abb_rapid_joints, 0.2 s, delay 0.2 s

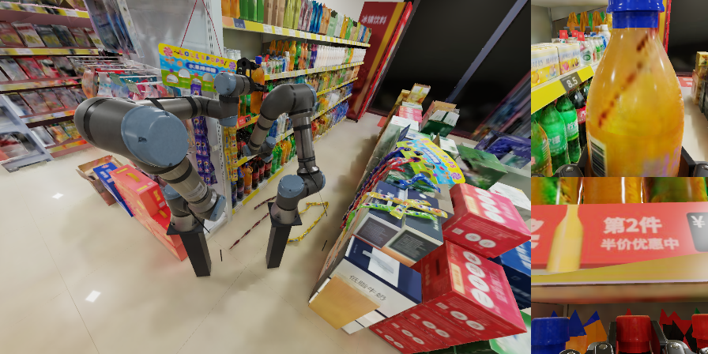R joints -66 -119 -123 -94 249 -171, 616 -13 796, 63 68 37, 74 -68 0, 32. L joints -116 -68 -122 -1 86 1, 390 -114 1139, 84 -50 -19, -51 -86 0, 69. Camera -576 3 1346, 75 -17 -63, -14 -99 9
T_ROB_R: MoveAbsJ [-65.7,-119.5,-123.0,-94.0,248.7,-170.9], vmax, fine, tool0;
T_ROB_R: g_MoveTo 31.6;
T_ROB_L: MoveAbsJ [-116.3,-68.4,-121.6,-1.1,85.6,0.7], vmax, fine, tool0;
T_ROB_L: g_MoveTo 68.9;

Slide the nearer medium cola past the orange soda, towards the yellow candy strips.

T_ROB_R: MoveAbsJ [-66.9,-116.6,-126.1,-93.5,247.4,-170.1], vmax, fine, tool0;
T_ROB_R: g_MoveTo 0.0;
T_ROB_L: g_MoveTo 29.1;
